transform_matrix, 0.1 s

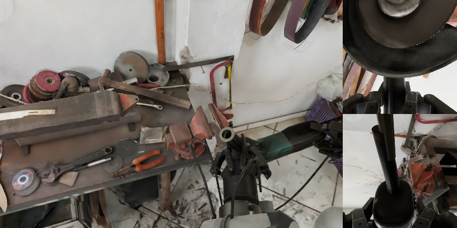R 329 -424 237, 63 75 -18, -7 -17 -98, 70. L 313 -175 311, 95 -29 -6, 23 86 -45, 33. Camera -5 65 926, 58 -13 -81, -21 -98 0
right matrix: 0.770 -0.068 0.635 0.329 -0.636 -0.173 0.752 -0.424 0.059 -0.983 -0.176 0.237; gripper: 0.070
left matrix: -0.185 0.234 0.954 0.313 -0.415 0.862 -0.292 -0.175 -0.891 -0.450 -0.063 0.311; gripper: 0.033

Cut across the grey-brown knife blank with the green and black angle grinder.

right matrix: 0.765 0.011 0.644 0.331 -0.636 -0.144 0.758 -0.437 0.101 -0.990 -0.103 0.258; gripper: 0.031
left matrix: -0.093 0.280 0.955 0.313 -0.439 0.850 -0.292 -0.190 -0.894 -0.447 0.044 0.335; gripper: 0.000
